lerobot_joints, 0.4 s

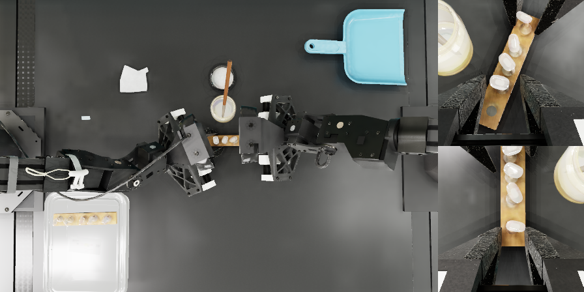R joints -7 9 41 18 10 -24, 36 -57 14, 0 54 -84, 100 0 0, 20. L joints -4 15 39 -68 -20 48, 33 13 23, 27 -68 -68, -92 -38 1, 27. Camera 1 -4 778, 3 1 -100, -1 -100 -1
{"right_j1.pos": -6.7, "right_j2.pos": 8.6, "right_j3.pos": 40.8, "right_j4.pos": 17.9, "right_j5.pos": 9.9, "right_j6.pos": -23.7, "right_grip.pos": 34, "left_j1.pos": -4.0, "left_j2.pos": 14.7, "left_j3.pos": 39.3, "left_j4.pos": -68.3, "left_j5.pos": -20.4, "left_j6.pos": 47.8, "left_grip.pos": 46}

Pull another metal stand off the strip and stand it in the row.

{"right_j1.pos": -6.7, "right_j2.pos": 8.6, "right_j3.pos": 40.8, "right_j4.pos": 17.9, "right_j5.pos": 9.9, "right_j6.pos": -23.7, "right_grip.pos": 0, "left_j1.pos": -3.9, "left_j2.pos": 14.7, "left_j3.pos": 39.6, "left_j4.pos": -65.9, "left_j5.pos": -20.4, "left_j6.pos": 45.6, "left_grip.pos": 7}
